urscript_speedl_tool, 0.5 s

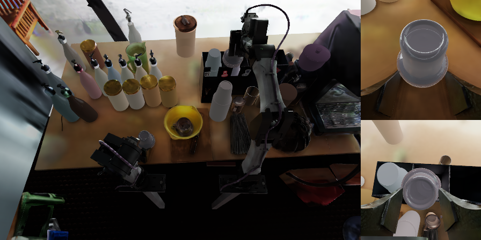R 240 650 707, -10 50 86, 99 4 9, 63. L -206 966 379, 46 27 85, 88 -1 -48, 80. Camera 986, -1 88 48, 100 2 0

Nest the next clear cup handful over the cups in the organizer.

speedl(in_tool([-0.010, 0.006, 0.010, -0.01, -0.02, 0.01]), a=5) # right
rq_move(90) # right
speedl(in_tool([0.000, 0.000, 0.000, 0.00, 0.00, 0.00]), a=5) # left
rq_move(39) # left
